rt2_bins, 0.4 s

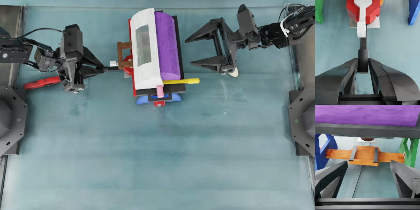R 187 -96 86, -18 98 -10, 98 18 1, 61. L 143 168 64, 9 -71 -70, -99 -13 0, 14. Camera -155 2 783, 26 0 -97, 1 -100 0

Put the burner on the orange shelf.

0 128 128 128 128 128 128 18 129 122 123 128 128 128 255
